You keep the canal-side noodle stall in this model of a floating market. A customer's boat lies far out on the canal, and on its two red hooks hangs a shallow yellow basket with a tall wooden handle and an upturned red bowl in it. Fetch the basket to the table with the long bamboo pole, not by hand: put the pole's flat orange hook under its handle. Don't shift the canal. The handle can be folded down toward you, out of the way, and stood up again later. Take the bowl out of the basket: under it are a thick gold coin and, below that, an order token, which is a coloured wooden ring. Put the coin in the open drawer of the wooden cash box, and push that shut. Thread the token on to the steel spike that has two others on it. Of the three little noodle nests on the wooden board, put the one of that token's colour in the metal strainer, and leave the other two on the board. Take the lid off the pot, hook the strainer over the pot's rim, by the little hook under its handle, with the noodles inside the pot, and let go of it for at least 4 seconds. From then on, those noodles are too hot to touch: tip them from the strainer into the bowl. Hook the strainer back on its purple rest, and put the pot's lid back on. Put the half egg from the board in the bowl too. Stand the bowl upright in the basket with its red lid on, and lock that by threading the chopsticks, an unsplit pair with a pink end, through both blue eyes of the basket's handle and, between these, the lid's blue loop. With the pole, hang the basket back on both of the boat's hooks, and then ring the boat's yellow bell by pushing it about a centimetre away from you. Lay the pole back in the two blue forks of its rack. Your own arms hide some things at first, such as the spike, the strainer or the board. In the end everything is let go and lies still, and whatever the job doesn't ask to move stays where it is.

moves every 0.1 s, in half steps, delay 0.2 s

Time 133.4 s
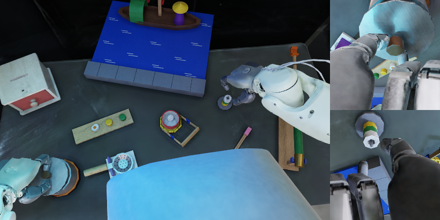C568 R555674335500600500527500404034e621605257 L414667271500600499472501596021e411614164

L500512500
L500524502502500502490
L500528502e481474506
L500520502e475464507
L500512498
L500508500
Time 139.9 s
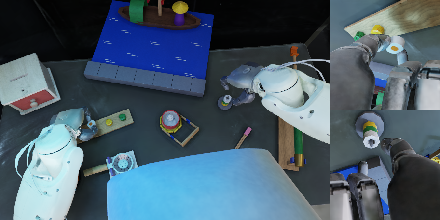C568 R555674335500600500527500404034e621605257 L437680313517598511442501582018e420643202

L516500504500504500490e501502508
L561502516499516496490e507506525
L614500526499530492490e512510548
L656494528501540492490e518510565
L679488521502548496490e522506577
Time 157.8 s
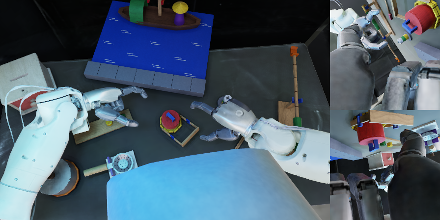C568 R526680311439577518525540412087e624606252 L477663316575556465521531593093e411631229

R496508498
hold
hold
hold
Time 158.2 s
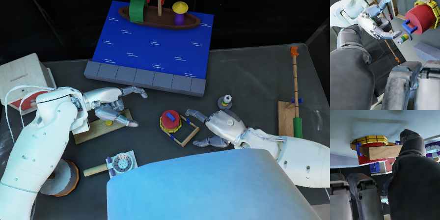C568 R524685309439577519523540411087e619613254 L477663316575556465521531593093e411631229

R493504509
R484510516
R480510518
R480510518
R489506511
R493492505
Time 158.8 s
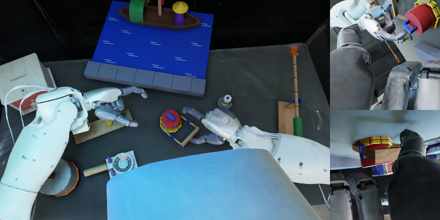C568 R521688313439577519523540411087e617615256 L477663316575556465521531593093e411631229

R493482507
R488460515
R484444518
R477444525
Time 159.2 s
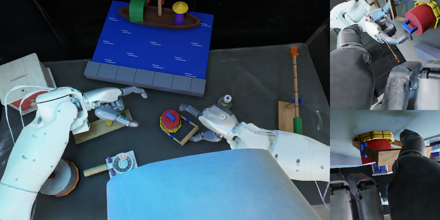C568 R518683315439577518523540411087e616614258 L477663316575556465521531593093e411631229

R470450530
R472466527
R481480520
R484486516
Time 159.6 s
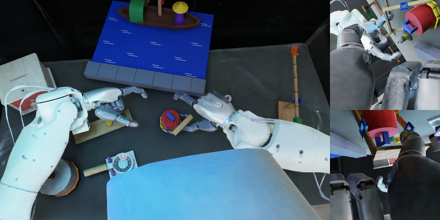C568 R513673320439577519523540411087e615612260 L477663316575556465521531593093e411631229

R482486518
R484488516
R484490518
R481494520
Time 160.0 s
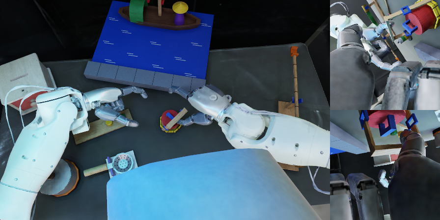C568 R509670324439577519523540411087e612612263 L477663316575556465521531593093e411631229

R480494518
R487496510
R500484498
R511474489
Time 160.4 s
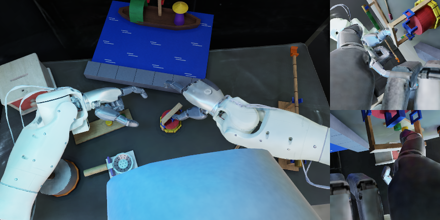C568 R506669327439577519523540411087e611611265 L477663316575556465521531593093e411631229

R513456492
R509440495
R506448499500500498460
R504464501500500498460
